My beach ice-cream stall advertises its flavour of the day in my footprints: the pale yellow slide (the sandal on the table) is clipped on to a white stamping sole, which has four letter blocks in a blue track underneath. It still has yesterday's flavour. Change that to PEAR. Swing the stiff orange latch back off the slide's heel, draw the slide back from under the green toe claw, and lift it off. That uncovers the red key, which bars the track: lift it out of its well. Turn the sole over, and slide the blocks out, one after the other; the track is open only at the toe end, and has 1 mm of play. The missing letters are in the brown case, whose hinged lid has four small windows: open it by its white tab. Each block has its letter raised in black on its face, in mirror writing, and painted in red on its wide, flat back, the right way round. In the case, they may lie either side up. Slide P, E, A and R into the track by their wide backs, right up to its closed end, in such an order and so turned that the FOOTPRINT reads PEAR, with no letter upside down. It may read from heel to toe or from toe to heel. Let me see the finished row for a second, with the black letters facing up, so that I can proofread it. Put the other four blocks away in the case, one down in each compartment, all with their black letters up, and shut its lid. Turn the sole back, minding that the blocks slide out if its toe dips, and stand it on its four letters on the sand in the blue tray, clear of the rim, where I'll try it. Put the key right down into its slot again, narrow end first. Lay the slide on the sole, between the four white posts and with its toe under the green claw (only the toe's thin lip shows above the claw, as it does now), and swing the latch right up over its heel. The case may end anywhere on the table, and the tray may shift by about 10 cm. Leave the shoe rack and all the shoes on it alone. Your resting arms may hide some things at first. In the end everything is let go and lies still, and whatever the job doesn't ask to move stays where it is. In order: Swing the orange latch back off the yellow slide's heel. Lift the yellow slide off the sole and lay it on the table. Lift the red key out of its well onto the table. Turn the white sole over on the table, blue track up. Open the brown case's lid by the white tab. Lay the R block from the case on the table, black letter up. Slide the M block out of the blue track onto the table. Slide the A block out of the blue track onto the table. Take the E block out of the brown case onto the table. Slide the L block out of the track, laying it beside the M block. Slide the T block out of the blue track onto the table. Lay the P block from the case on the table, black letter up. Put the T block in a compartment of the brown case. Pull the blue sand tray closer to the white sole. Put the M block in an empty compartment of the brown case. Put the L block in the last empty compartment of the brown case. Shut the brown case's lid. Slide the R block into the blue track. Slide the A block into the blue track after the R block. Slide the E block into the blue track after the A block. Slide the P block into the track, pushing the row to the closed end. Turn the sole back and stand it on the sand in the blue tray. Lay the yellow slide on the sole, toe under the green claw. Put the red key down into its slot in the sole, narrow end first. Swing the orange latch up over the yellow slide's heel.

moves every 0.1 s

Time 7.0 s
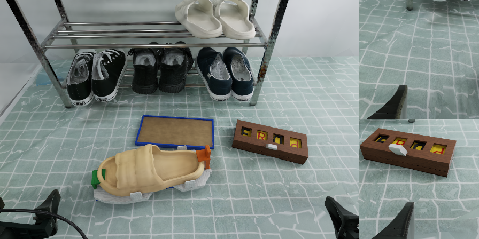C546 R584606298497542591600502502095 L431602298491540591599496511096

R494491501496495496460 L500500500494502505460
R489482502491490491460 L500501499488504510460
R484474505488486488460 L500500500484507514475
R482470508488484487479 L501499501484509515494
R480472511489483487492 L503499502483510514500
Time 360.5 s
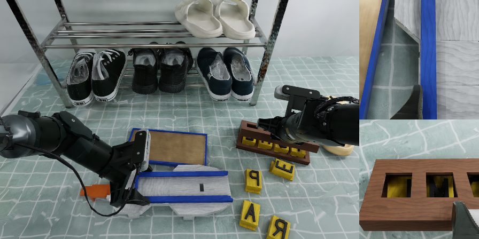C546 R566613346517581556595501469022 L483623314555583499500499400074

R498514490492499501500
R498515490492499501500
R500512493494500500500
R500512496495500500500
R501512497495500500500
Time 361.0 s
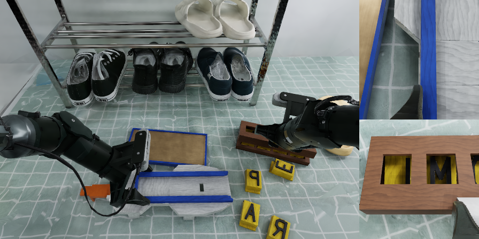C546 R565617342515586549595501469022 L483623314555583499500499400074

R501513498495500500500
R502513498495500500500
R502512499496500500500
R502511500496500500500
R502510500497500499500
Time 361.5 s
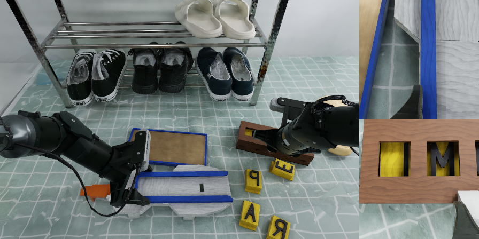C546 R564621340513589544595501469022 L483623314555583499500499400074

R502508501
R503505502
R503504502
R503503502
R503503502
R503503502
R503503502
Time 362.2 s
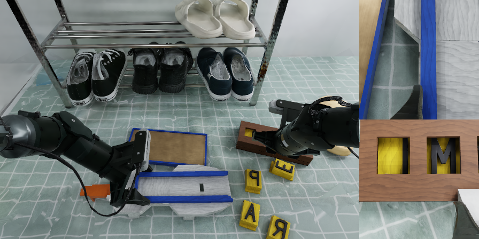C546 R564623340513590543595500469022 L483623314555583499500499400074

R503501502
R503500502
R502500502
R502500502
R502500501
hold
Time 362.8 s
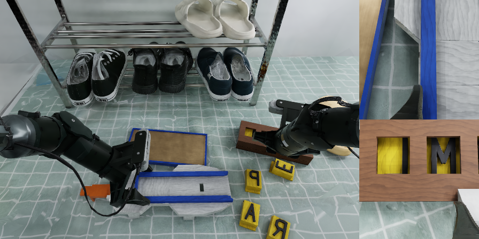C546 R564623340514589543595500470022 L483623314555583499500499400074

hold
hold
R501500500500500500538
R501500500500500500538
R498499500500500501523
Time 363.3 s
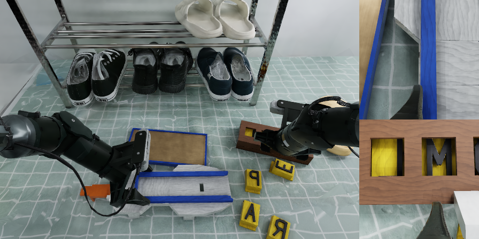C546 R565623341515589542595499469057 L483623314555583499500499400074

R497498499
R497498500
R497498500
R497498500
R497498500
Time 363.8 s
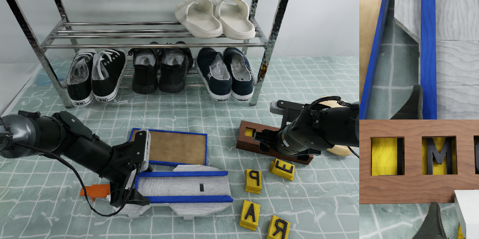C546 R565623340514590542595500469059 L483623314555583499500499400074

R498498500
R496485492501498500500
R494472484501496500500
R495478476501489500500
R498491470500483499500
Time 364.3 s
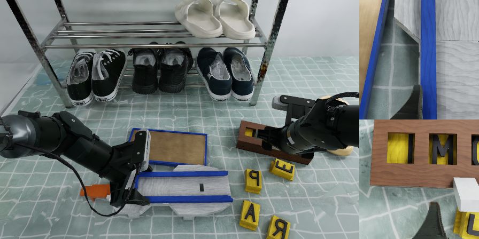C546 R563616336510589544597501476059 L483623314555583499500499400074

R499502468499478499500
R496505470500476500500
R495504472502475501500
R497503473502475501500
R497503473502475500500
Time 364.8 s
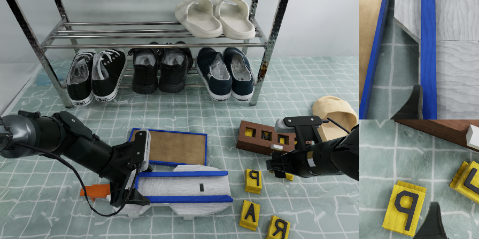C546 R562618324497589545600500507059 L483623314555583499500499400074

R497503473502476500500
R497503472502476501500
R498503472502476501500
R498503472503476501500
R498503473503477500500
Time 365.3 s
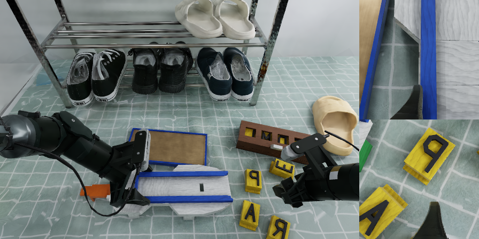C546 R561619311478589541590502544059 L483623314555583499500499400074

R498504471502476500500
R498505469500476500500
R497506468500475500500
R497505469500477500500
R498504477500484500500
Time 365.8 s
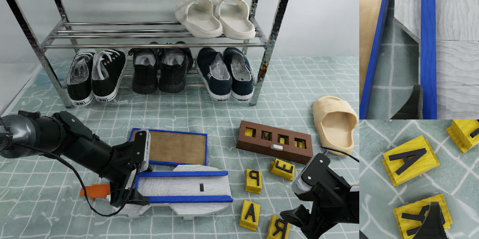C546 R559620300465588533570501571059 L483623314555583499500499400074

R499504480500486501500
R499504482499488501500
R499504482499488501500
R498503483499490501500
R499503487499493500500
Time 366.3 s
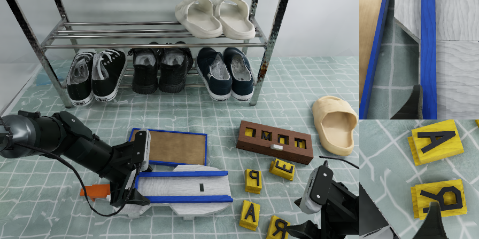C546 R559620295460587528558500582059 L483623314555583499500499400074

R499503489499494500500
R499503489499494501500
R500503487499493501500
R499503486499493501500
R499503489498495501500
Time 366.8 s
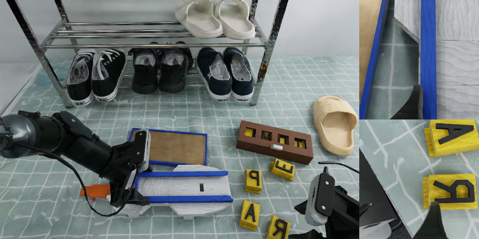C546 R559621292458587525550499586059 L483623314555583499500499400074

R499502493
R499502495
R499502496
R500502496
R500502496
R500502497
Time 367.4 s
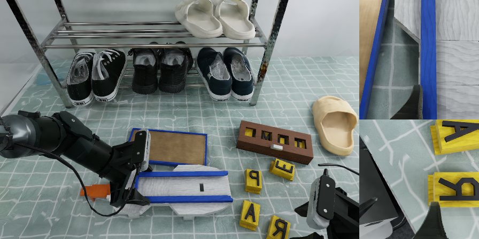C546 R559621290457587523548501588059 L483623314555583499500499400074

R499501498
R500501499
hold
R493506502
R488510505
R486511508
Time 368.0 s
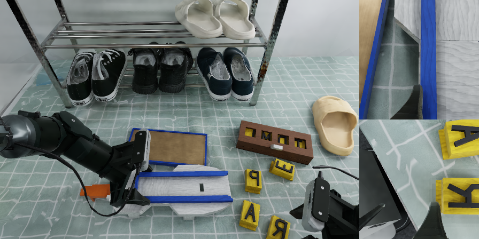C546 R556622290455587522547502588059 L483623314555583499500499400074

R489510510501503499500
R493507508501502499500
R495508506
R497509504
R497510503
